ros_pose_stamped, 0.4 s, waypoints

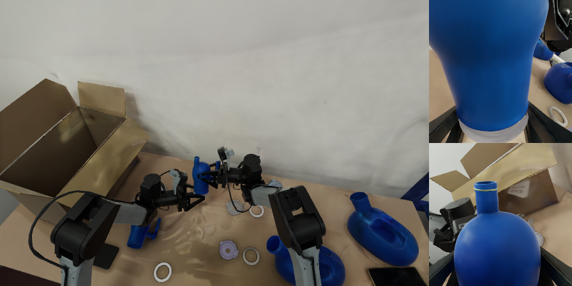R 457 -7 178, 10 99 1, 84 -8 -53, 66. L 411 8 106, 25 -95 -17, -85 -30 42, 56. Camera -42 -52 864, 69 0 -73, 0 -100 0
right_pose: {position: {x: 0.4566, y: -0.0071, z: 0.1783}, orientation: {x: -0.632, y: -0.307, z: -0.376, w: 0.604}}
right_gripper: {position: 0.0657}
left_pose: {position: {x: 0.4108, y: 0.0079, z: 0.1057}, orientation: {x: 0.695, y: -0.322, z: 0.410, w: 0.495}}
left_gripper: {position: 0.0563}

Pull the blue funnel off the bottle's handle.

right_pose: {position: {x: 0.4578, y: -0.0100, z: 0.1945}, orientation: {x: -0.622, y: -0.317, z: -0.389, w: 0.602}}
right_gripper: {position: 0.0250}
left_pose: {position: {x: 0.4068, y: 0.0074, z: 0.1006}, orientation: {x: 0.700, y: -0.321, z: 0.399, w: 0.499}}
left_gripper: {position: 0.0153}
